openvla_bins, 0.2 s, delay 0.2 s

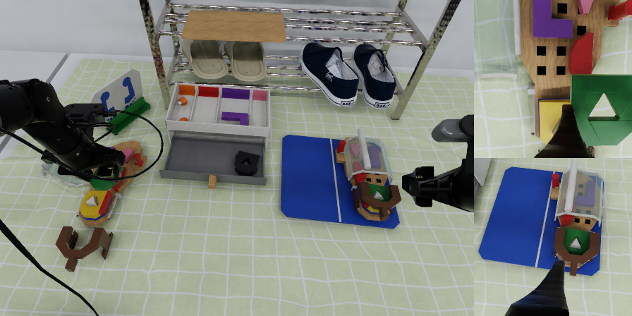R 299 35 472, -4 -1 100, 100 -1 4, 65. L -266 34 604, 9 50 86, 99 2 -11, 51. Camera 579, 2 -64 -77

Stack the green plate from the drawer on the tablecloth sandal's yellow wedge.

128 128 128 128 128 128 168 128 134 133 128 128 127 28
